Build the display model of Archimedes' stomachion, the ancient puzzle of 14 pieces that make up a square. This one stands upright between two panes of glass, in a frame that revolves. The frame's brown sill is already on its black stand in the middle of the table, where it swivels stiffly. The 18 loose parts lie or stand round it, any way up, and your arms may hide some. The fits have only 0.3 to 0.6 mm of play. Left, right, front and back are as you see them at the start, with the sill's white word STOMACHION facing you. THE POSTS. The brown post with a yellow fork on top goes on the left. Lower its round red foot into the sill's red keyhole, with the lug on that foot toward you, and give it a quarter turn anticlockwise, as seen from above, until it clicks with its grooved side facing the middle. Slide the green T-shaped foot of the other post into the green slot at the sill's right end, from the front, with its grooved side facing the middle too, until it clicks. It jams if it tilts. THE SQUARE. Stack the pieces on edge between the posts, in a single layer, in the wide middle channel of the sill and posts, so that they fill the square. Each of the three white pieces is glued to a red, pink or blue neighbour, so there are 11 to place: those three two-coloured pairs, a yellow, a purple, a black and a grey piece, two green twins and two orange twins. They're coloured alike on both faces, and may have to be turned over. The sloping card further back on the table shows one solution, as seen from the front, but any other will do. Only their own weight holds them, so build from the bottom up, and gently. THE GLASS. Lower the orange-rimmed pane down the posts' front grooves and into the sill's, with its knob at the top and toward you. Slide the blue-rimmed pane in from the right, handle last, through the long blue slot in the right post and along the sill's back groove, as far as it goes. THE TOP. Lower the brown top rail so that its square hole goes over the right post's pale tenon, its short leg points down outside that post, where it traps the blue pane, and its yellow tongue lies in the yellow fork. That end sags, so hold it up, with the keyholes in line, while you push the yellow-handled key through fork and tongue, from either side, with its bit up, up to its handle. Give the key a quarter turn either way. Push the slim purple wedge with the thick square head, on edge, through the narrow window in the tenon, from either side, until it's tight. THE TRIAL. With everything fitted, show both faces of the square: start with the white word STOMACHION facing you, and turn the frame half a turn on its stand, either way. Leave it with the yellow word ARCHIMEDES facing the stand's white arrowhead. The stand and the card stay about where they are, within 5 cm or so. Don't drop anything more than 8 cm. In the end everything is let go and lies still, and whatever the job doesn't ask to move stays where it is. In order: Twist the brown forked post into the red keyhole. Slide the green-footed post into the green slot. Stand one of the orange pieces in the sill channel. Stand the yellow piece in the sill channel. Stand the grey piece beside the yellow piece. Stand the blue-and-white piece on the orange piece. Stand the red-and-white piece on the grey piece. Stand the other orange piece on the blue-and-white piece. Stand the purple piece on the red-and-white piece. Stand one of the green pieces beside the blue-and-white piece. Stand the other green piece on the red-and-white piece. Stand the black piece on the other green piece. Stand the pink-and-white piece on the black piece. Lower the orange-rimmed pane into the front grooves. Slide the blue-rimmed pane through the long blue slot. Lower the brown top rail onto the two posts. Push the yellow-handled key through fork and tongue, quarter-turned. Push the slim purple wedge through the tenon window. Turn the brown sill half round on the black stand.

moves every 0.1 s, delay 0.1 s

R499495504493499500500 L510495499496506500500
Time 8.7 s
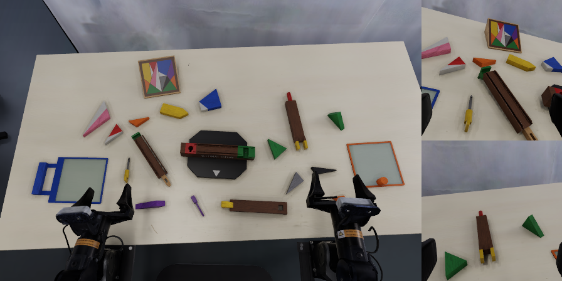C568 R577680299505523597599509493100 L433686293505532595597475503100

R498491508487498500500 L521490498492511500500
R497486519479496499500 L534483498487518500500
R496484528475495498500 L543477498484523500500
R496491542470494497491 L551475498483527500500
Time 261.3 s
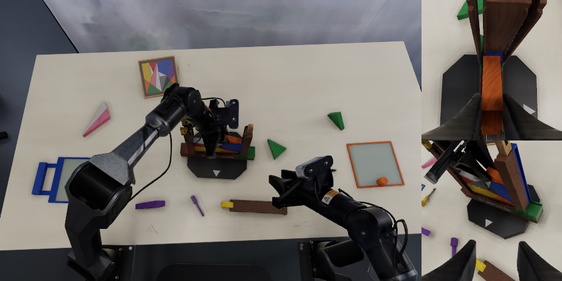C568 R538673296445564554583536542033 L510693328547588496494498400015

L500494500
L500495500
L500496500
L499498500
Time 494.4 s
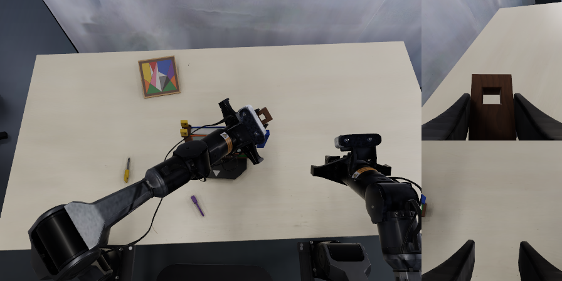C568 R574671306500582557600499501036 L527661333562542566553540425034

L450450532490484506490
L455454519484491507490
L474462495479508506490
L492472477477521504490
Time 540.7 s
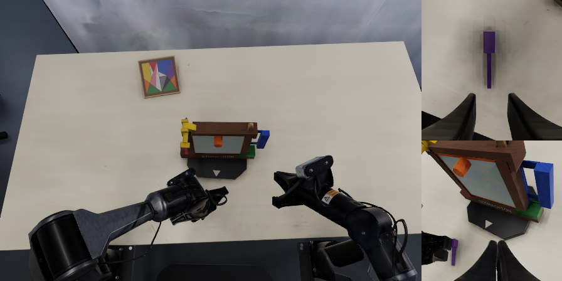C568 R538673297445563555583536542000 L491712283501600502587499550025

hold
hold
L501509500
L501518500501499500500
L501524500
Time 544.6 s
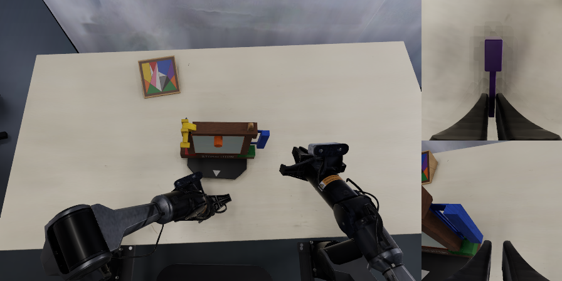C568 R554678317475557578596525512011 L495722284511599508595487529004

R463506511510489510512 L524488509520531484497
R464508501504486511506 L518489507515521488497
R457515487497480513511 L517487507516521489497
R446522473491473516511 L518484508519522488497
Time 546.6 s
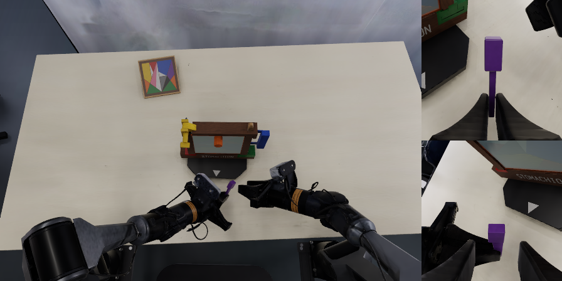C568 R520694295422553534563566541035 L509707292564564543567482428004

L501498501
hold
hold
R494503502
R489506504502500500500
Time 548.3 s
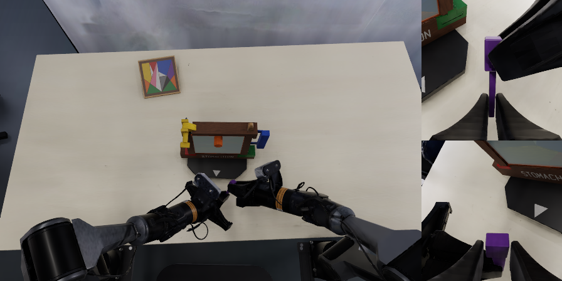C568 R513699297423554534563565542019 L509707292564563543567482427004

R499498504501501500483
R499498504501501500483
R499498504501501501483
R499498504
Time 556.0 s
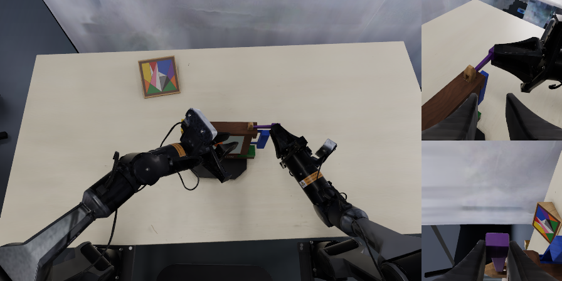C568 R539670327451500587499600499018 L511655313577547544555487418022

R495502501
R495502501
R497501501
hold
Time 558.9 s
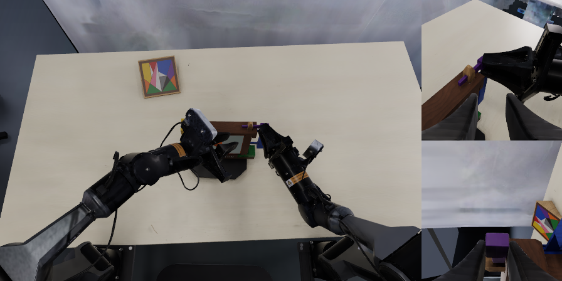C568 R532671328454502589499600497018 L511655313577547544555487418022

R491499499501496499490
R489498497501494499490
R487497496502493498490
R487497496502493498490
R488497497501494499490
R488496497501494499490
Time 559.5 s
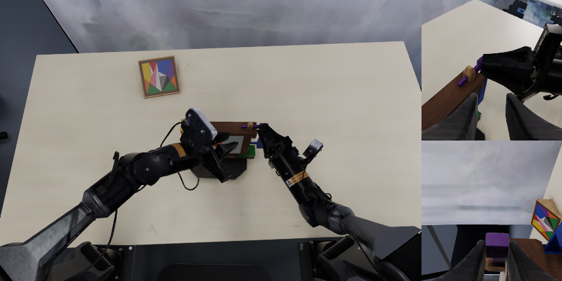C568 R531670328453502588500600498018 L511655313577547544555487418022

R488496497501494499490
R488496497501494499490
R488496497501494499490
R488497497501494499490
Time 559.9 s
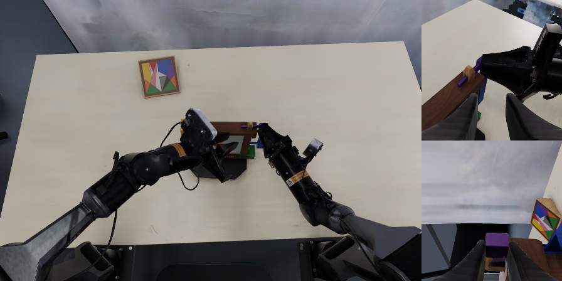C568 R531670328452502588501600498018 L511655313577547544555487418022

R488496497502495499490
R488497496502495499490
R488496496502495499490
R488496496502495499490
R488496496502495499490
R494498498501497500490
R499500500500500500490
R499500500500500500514
R498500499500499500514
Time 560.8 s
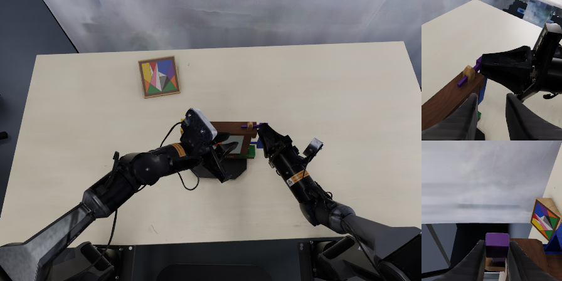C568 R531670328452502588501600498018 L511655313577547544555487418022

R498500499500499500511
hold
R500502499
R500502499
R503501494 L494491510500497498500
R506501490 L487482519499494496500
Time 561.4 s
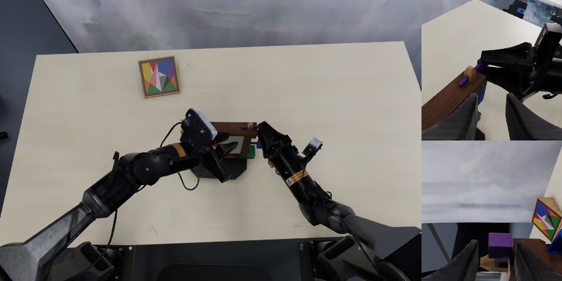C568 R531670328451502587500600498029 L511655313577547544555487418022

R509499486 L478469529498490493500
R509497485 L473462534497489491500
R509493488499501499500 L465457537495486490500
R508491491 L460455538494485489500
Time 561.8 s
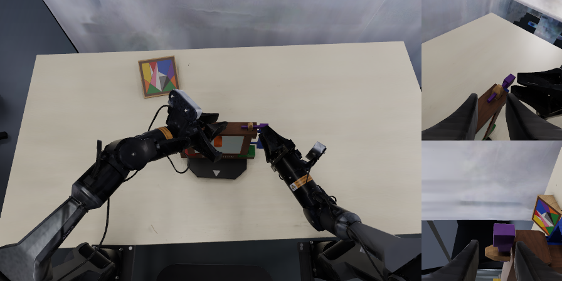C568 R532669324450501587501600499029 L503646323574542552563483424022

R511494498498503491500 L462471536484483486500
R514498504498505485500 L466487533476482485500
R519502509497506476514 L475508528469483484500
R522505511497506470514 L482520524465484484500
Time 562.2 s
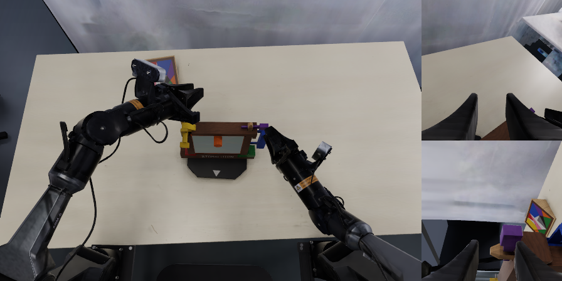C568 R535667324452508588511599497033 L491636336569540560572461443022

R528508511495505466517 L487528520464484485500
R531509509494504463510 L490531517463484485500
R534509504492502462514 L492533514463484485495
R534509499491499460510 L493535513464484486495
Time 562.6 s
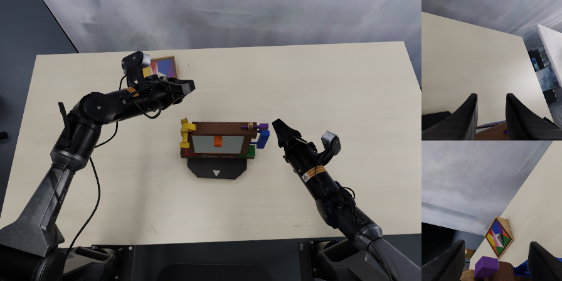C568 R543669328464527589546588492054 L486644343566550555570432479021

R536508493489497461513 L494536510464484487493
R537507489487495461509 L494536509464483487500
R538505482486493462505 L495537506464483488494
R538504477484491464500 L496537505464482489500
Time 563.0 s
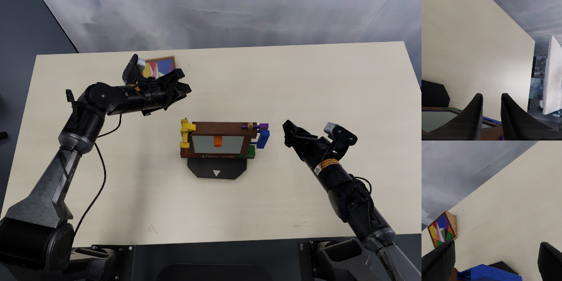C568 R555671327478550584580558486069 L483657347565560546558421521013

R536502469482490467500 L496538503464482489500
R535501464481489469500 L496538502463482490500
R531499462481488473500 L496538500463481491500
R528498462482488476500 L497537498463481492500
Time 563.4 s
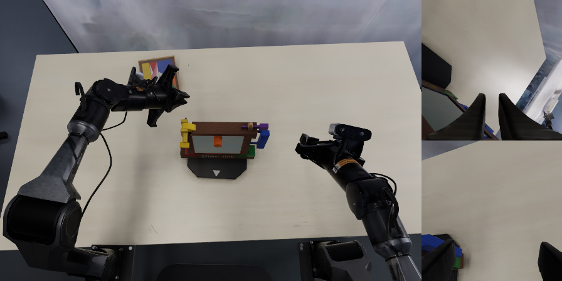C568 R566672318491570571597523489069 L482670349565568535539432562009

R522497466485489482500 L497537496463481493491
R517497469487491486500 L496537495464481493491
R510498480492494492500 L495537494464480495500
R504499489496498496500 L495537493464480495500
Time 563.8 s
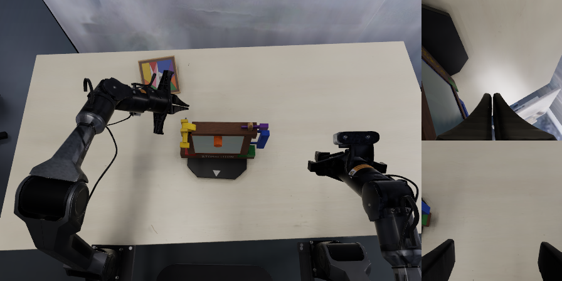C568 R573671308499581558600501500069 L481682348565573521516460590000

R502499495 L496537491463479496500
R502498498 L495536490463479497500
R501498498 L496535489462479497500
R501498498 L495535488462479498500
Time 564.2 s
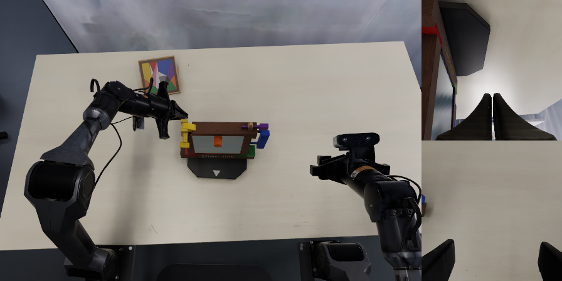C568 R574671307501583556600498501069 L479695346566575507492498600000

R500499499 L496534487463479499500
R501499499 L496533486464479499500
L497531486467481500500
L498529486469483500500
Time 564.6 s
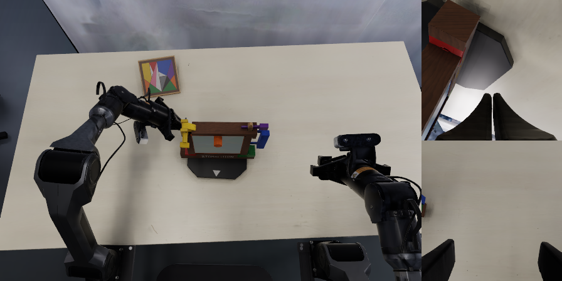C568 R574671306501583556600499501069 L478706343567574494469535588000

L503528486477489500500
L506528487485493500500
L506518490492497499500
L505510492495498499500
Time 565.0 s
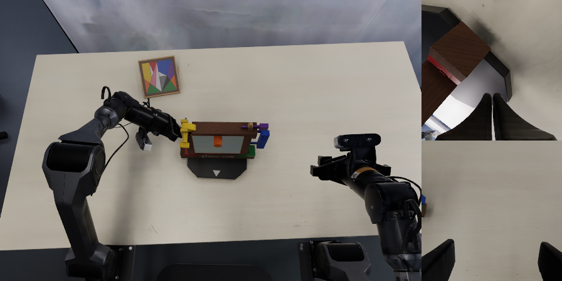C568 R574671306501583556600499501069 L477715341568572487459553574000

L504504494
L503503495
L503503494
L502503494
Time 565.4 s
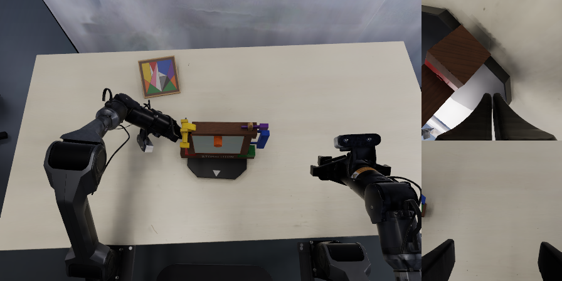C568 R574671306501583556600499501069 L478716340569571487458555573000

L502503495
L501501497
hold
hold
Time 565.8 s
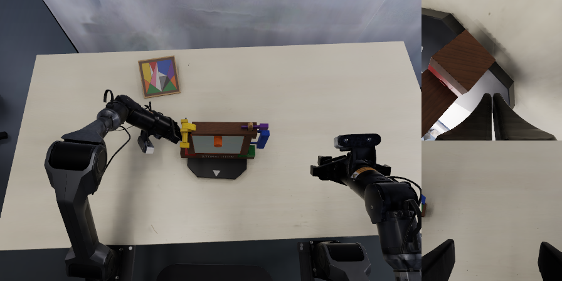C568 R574671306501583556600499501069 L478717339569571485458556572000

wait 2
R492498508503493498500
R484497515505486496500
R473494525509477494500
R465492530512472492500
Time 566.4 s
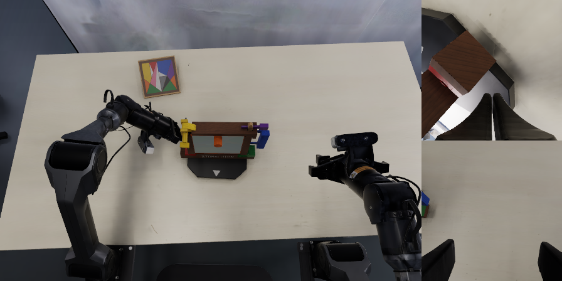C568 R572669308498580560600496508069 L478717339569571485458556572000

R457491533515468491500
R452491533516467490500
R448491531518466490496
R445492528518467489500
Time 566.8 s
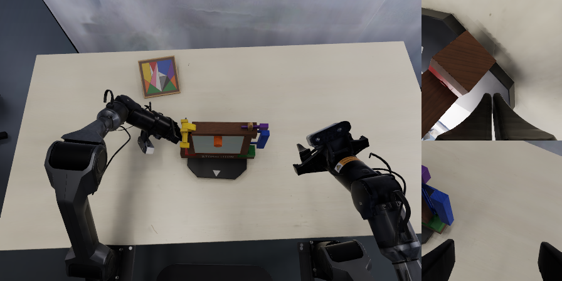C568 R559665317483570570590482540069 L478717339569571485458556572000

R443492523520468488486
R442491520521469488488
R441491515523470488483
R440490512525471488488
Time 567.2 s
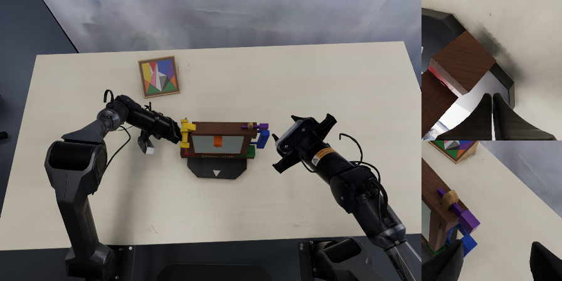C568 R540661324465556575567460562052 L478717339569571485458556572000

R439492507526473488483
R439491504528474488488
R439492500529477488485
R440494496531478487490
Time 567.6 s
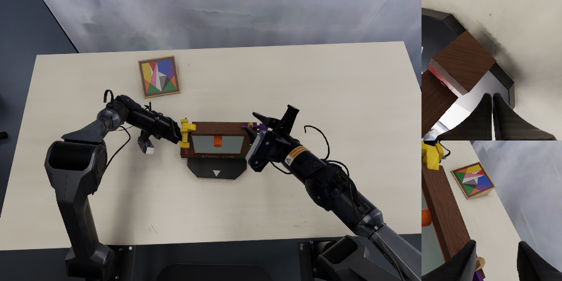C568 R520657326447540575541435564031 L478717339569571485458556572000

R441499491533481485495
R443504487533484486500
R448515484533487485500
R452525481533490485500
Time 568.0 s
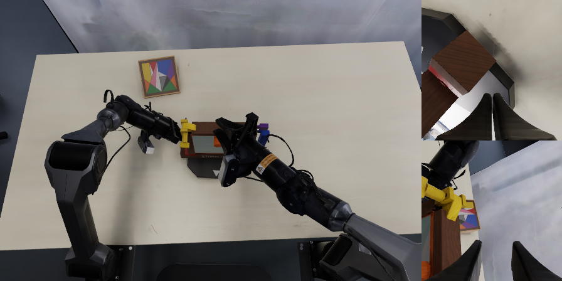C568 R500656322434521572516411542024 L478717339569571485458556572000

R462534479529492486500
R472538478525495487500
R482534480520497490500
R488529482517498492500
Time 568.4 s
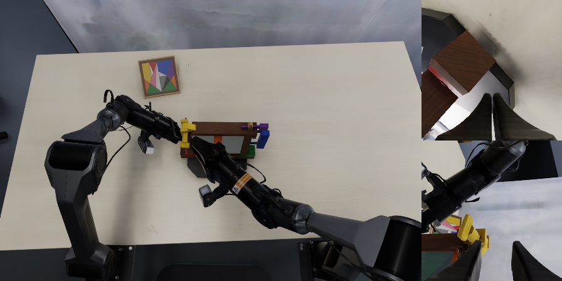C568 R487666314428509569499401512024 L478717339569571485458556572000

R495518489510499495500
R499510494505500497500
R501505498
R501505499
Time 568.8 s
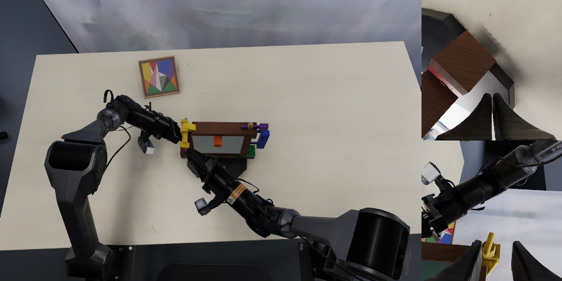C568 R485671310427505568494400500024 L478717339569571485458556572000

R501506499
R501506499
R501505499
R501504500
